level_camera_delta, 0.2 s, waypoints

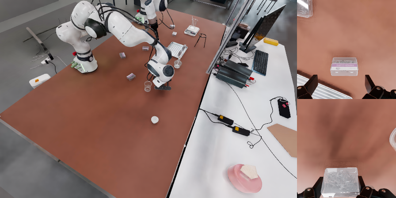R 162 818 794, 2 83 56, -100 0 4, 66. L 149 775 1392, 34 94 5, -14 0 99, 90. Camera 860, 6 81 59, 100 -7 0

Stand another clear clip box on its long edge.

R501494517506498501461 L500500500500500500500
